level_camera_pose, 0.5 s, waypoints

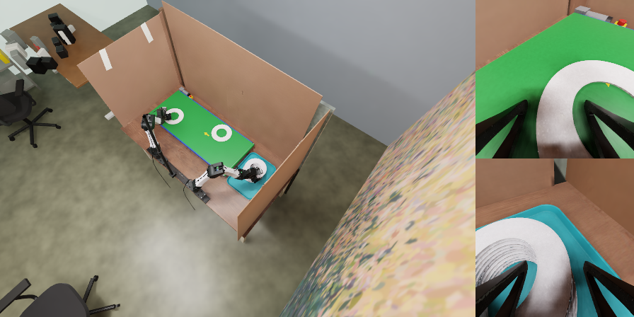R 190 1942 822, 73 62 28, 35 1 -94, 80. L -726 1934 1482, 3 60 80, 100 -1 -3, 81. Camera 2001, 0 89 45, 100 0 0
R548985456573562528535501406080 L318983620503560580600499497081

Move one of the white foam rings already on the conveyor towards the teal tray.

R548985455574561527534501406081 L318983620503560580600499497080
